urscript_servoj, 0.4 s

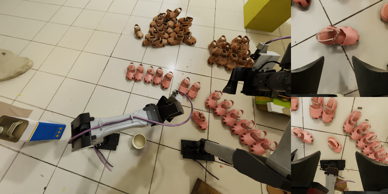R joints -12 85 110 -88 -4 -10, 267 -361 315, 46 -3 -89, -3 -100 2, 87. L joints -68 105 80 -31 -20 -26, 203 -86 118, 51 -36 -78, -59 -81 -1, 68. Camera 57 4 728, 34 7 -94, 9 -100 -4
servoj([-0.2120, 1.4794, 1.9271, -1.5397, -0.0736, -0.1729]) # right
rq_move(0) # right
servoj([-1.1938, 1.8263, 1.4026, -0.5494, -0.3497, -0.4525]) # left
rq_move(56) # left

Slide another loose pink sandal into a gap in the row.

servoj([-1.1950, 1.8838, 1.2754, -0.3687, -0.3508, -0.4526]) # left
rq_move(53) # left
